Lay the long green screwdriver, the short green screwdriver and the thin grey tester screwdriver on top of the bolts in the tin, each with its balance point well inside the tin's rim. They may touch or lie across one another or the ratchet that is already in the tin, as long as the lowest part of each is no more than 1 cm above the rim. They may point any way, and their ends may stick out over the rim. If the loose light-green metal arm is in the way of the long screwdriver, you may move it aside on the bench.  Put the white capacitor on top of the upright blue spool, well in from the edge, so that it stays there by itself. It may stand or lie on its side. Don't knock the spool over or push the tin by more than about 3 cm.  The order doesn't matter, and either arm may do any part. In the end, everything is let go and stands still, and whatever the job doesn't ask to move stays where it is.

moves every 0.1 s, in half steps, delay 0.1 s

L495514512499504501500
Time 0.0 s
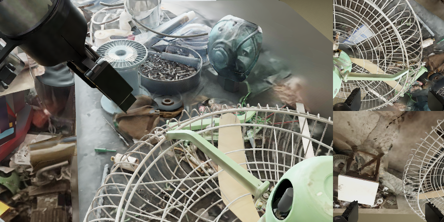C540 R604586223533589532430500572088 L483582358536587534433498574087

L490530526496508504500
L479564554492518509500
L475584571489524512500
L466604587490528515500
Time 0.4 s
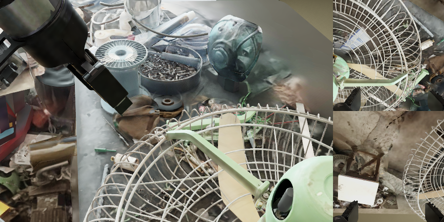C540 R604586223533589532430500572088 L480591366534590527441499580087

L465608591488528516500
L462614594490530518485
L462612594490532518485
L465610594493532517470
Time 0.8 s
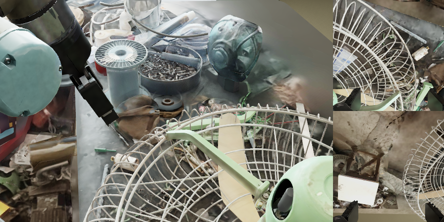C540 R604586223533589532430500572088 L473612383528595515457499590074

L465610594491530519483
L465612594493530517470
L462612594494530519484
L462612594494530519470
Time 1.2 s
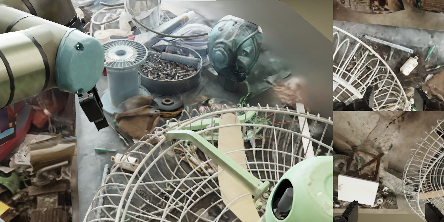C540 R604586223533589532430500572088 L467633400519598505476500597047

L463612593496528520479
L465614591497528519484
L464618589500528518500
L468610578500526516500
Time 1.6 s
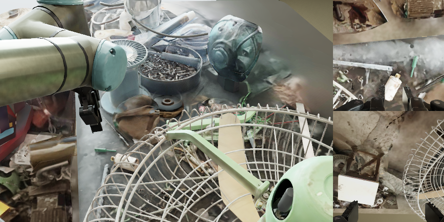C540 R604586223533589532430500572088 L460654417507600501494500600026

L472602568500522516500
L482574545499514510500
L489556528500508506500
L496526510
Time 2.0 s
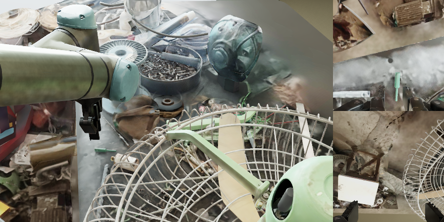C540 R604586223533589532430500572088 L456669426500600500505500600026

L499512504
hold
hold
L500518503500502500500
L502536507
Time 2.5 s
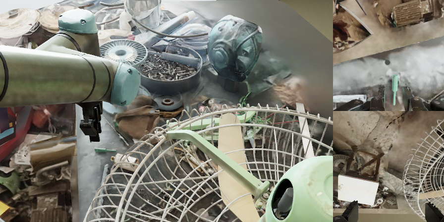C540 R604586223533589532430500572088 L456672427500600500506500600026

L503554508500504500500
L502558507
L500552503
L499544501
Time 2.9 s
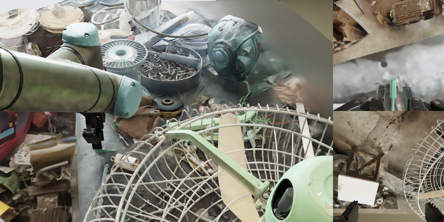C540 R604586223533589532430500572088 L457681428500600500507500600026

L500530500
L500522500
L500510500500500500474
L500506500500500500474
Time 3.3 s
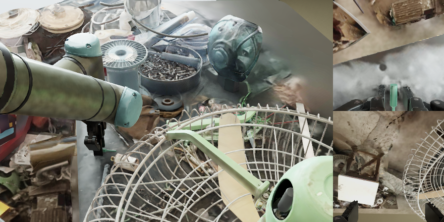C540 R604586223533589532430500572088 L457685428500600500507500600025

L500502500500500500475
L500500500500500500490
L500500500500500500491
L500500500500500500491
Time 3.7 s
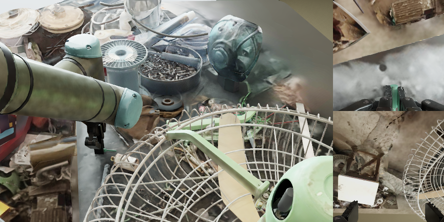C540 R604586223533589532430500572088 L457685428500600500507500600009

L500488500500500500491
L501478501
L515454510503502503491
L527438521507502504491
L555428541513500506491
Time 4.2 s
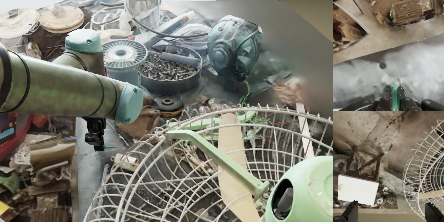C540 R604586223533589532430500572088 L459679429499600502508499600009

L573430554520500507491
L597438572523498510491
L603450580523498510491
L606460594520496510491
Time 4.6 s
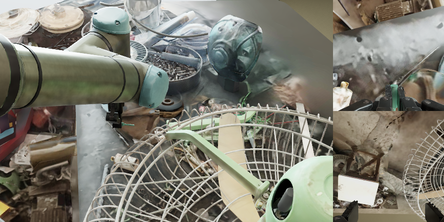C540 R604586223533589532430500572088 L474667441493599515507486599009

L602466596519496512491
L594474605515494510491
L587478609513494509491
L570484623510494506491
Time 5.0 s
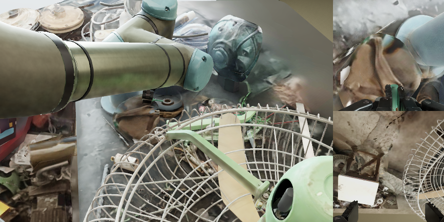C540 R604586223533589532430500572088 L491662460486596525505476597009

L557488628509494505491
L531496634509496502491
L508500633507498501491
L488508623507500501491
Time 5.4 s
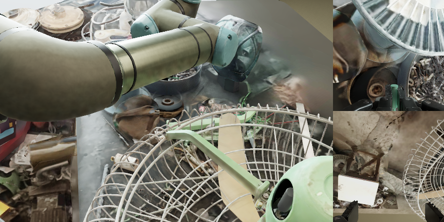C540 R604586223533589532430500572088 L499660484483594530503470595009

L481514612506502500491
L478528588506502500491
L479536572
L486544543503500500491
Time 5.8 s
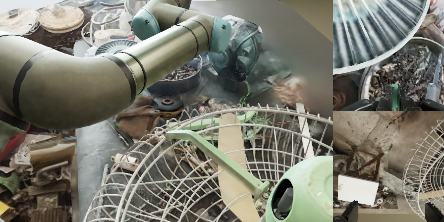C540 R604586223533589532430500572088 L495665502484593533504467594009

L490544529
L495536512
L496528507
L499512501501502499515
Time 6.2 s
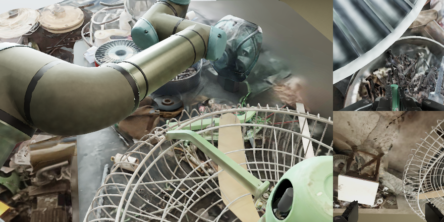C540 R604586223533589532430500572088 L494671506484593534504466594009

L500508500500502500515
L500500500500500500515
L500492503500500500507
hold
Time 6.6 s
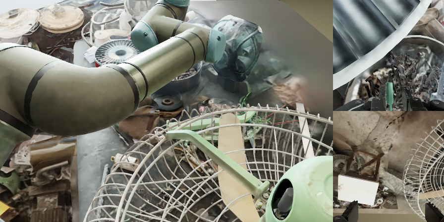C540 R604586223533589532430500572088 L494672506484593534504466594024

hold
hold
L504482496
L508464491
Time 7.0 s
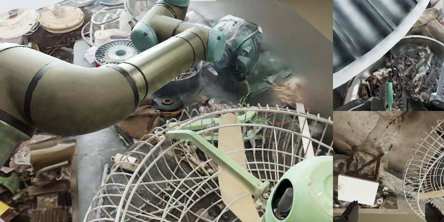C540 R604586223533589532430500572088 L494672506484593534505466594024

L533442468494502495500
L559430448487504491500
L591446421478506486500
L609464410474506485500
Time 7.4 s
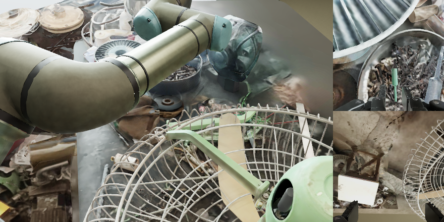C540 R604586223533589532430500572088 L502662497489596527505474596024

L619486402472506483500
L618490406472504483500
L617506404471504485500
L622508402468504485500
